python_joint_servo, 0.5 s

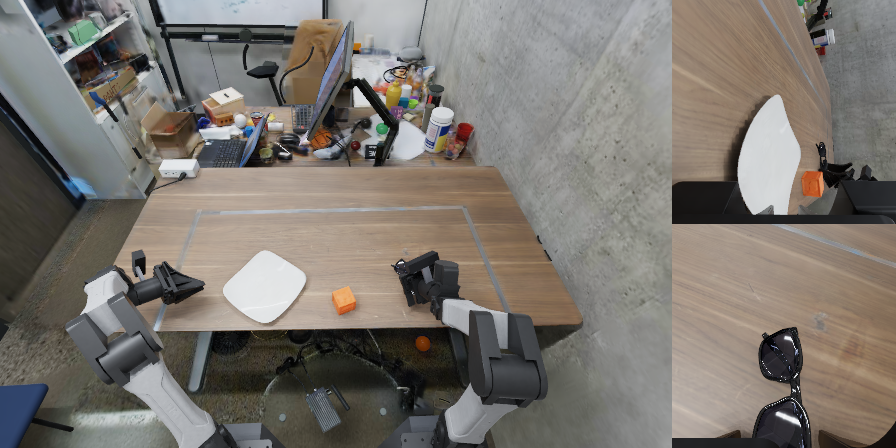R joints -6 99 44 15 -16 -23, 408 -262 18, 76 20 -62, 36 -92 13, 67. L joints 40 127 96 -61 71 16, 385 369 108, 60 -73 -33, 2 -40 92, 22. Camera -65 18 888, 65 -4 -76, -4 -100 1
right.servo_j([-0.106, 1.732, 0.759, 0.266, -0.286, -0.407])
right.gripper.move(0.067)
left.servo_j([0.700, 2.219, 1.670, -1.063, 1.233, 0.276])
left.gripper.move(0.022)

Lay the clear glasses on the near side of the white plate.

right.servo_j([-0.102, 1.706, 0.773, 0.229, -0.282, -0.404])
right.gripper.move(0.027)
